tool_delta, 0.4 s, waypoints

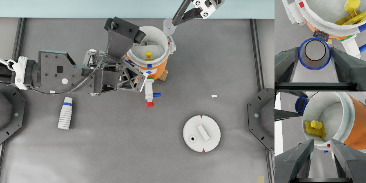R 98 541 347, -75 56 -34, 15 65 74, 20. L -37 611 245, 21 86 47, 90 1 -43, 39. Camera 810, 0 96 28, 100 0 0

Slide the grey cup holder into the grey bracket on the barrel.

R500499500500500500499 L497499503499499501461
